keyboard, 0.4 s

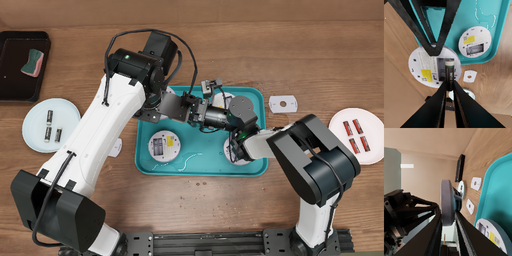R -53 660 289, -97 2 25, 5 99 11, 23. L -112 624 274, -11 98 18, -22 15 -96, 12. Camera 809, -1 94 33, 100 1 0

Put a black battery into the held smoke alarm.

R> x23 L> a1 f1 x12
